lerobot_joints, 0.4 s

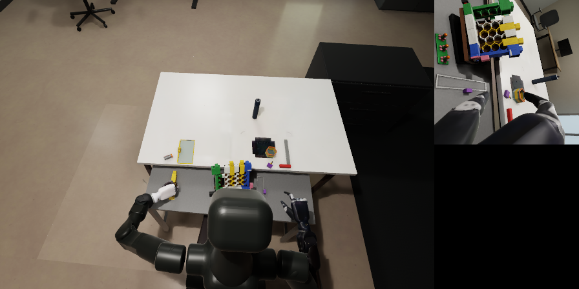R joints 19 -28 -10 -40 -39 -1 1, 315 -258 176, 73 55 -41, 56 -12 82, 47, tips -10 79 175, -10 141 187, -17 88 124, -37 96 123, -56 103 119. L joints -20 50 -40 34 118 12 56, 441 340 -46, 90 0 -43, 0 -100 0, 39, tips -11 91 166, -12 154 169, 6 108 114, 22 106 114, 43 109 112. Camera -90 49 1281, 53 3 -85, 6 -100 1
{"right_j1.pos": 19.5, "right_j2.pos": -28.4, "right_j3.pos": -9.5, "right_j4.pos": -39.7, "right_j5.pos": -39.5, "right_j6.pos": -1.1, "right_j7.pos": 0.8, "right_grip.pos": 46, "right_thumb_x.pos": -9.7, "right_thumb_y.pos": 78.6, "right_thumb_z.pos": 174.9, "right_index_x.pos": -10.4, "right_index_y.pos": 141.2, "right_index_z.pos": 187.2, "right_middle_x.pos": -16.8, "right_middle_y.pos": 88.4, "right_middle_z.pos": 124.3, "right_ring_x.pos": -36.7, "right_ring_y.pos": 96.4, "right_ring_z.pos": 123.3, "right_little_x.pos": -56.1, "right_little_y.pos": 102.9, "right_little_z.pos": 119.4, "left_j1.pos": -20.3, "left_j2.pos": 49.6, "left_j3.pos": -40.3, "left_j4.pos": 33.8, "left_j5.pos": 117.8, "left_j6.pos": 12.4, "left_j7.pos": 55.9, "left_grip.pos": 39, "left_thumb_x.pos": -10.6, "left_thumb_y.pos": 91.2, "left_thumb_z.pos": 166.0, "left_index_x.pos": -12.1, "left_index_y.pos": 153.9, "left_index_z.pos": 169.2, "left_middle_x.pos": 6.1, "left_middle_y.pos": 108.5, "left_middle_z.pos": 113.8, "left_ring_x.pos": 22.4, "left_ring_y.pos": 106.3, "left_ring_z.pos": 113.7, "left_little_x.pos": 42.8, "left_little_y.pos": 108.7, "left_little_z.pos": 112.5}

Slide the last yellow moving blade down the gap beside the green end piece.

{"right_j1.pos": 19.5, "right_j2.pos": -28.4, "right_j3.pos": -9.5, "right_j4.pos": -39.7, "right_j5.pos": -39.5, "right_j6.pos": -1.1, "right_j7.pos": 0.8, "right_grip.pos": 49, "right_thumb_x.pos": -9.7, "right_thumb_y.pos": 78.6, "right_thumb_z.pos": 174.9, "right_index_x.pos": -10.4, "right_index_y.pos": 141.2, "right_index_z.pos": 187.2, "right_middle_x.pos": -16.8, "right_middle_y.pos": 88.4, "right_middle_z.pos": 124.3, "right_ring_x.pos": -36.7, "right_ring_y.pos": 96.4, "right_ring_z.pos": 123.3, "right_little_x.pos": -56.1, "right_little_y.pos": 102.9, "right_little_z.pos": 119.4, "left_j1.pos": -22.8, "left_j2.pos": 47.1, "left_j3.pos": -40.5, "left_j4.pos": 39.4, "left_j5.pos": 118.4, "left_j6.pos": 13.3, "left_j7.pos": 58.7, "left_grip.pos": 43, "left_thumb_x.pos": -10.5, "left_thumb_y.pos": 91.6, "left_thumb_z.pos": 165.9, "left_index_x.pos": -12.1, "left_index_y.pos": 153.8, "left_index_z.pos": 169.2, "left_middle_x.pos": 6.1, "left_middle_y.pos": 108.5, "left_middle_z.pos": 113.8, "left_ring_x.pos": 22.4, "left_ring_y.pos": 106.3, "left_ring_z.pos": 113.7, "left_little_x.pos": 42.8, "left_little_y.pos": 108.7, "left_little_z.pos": 112.5}
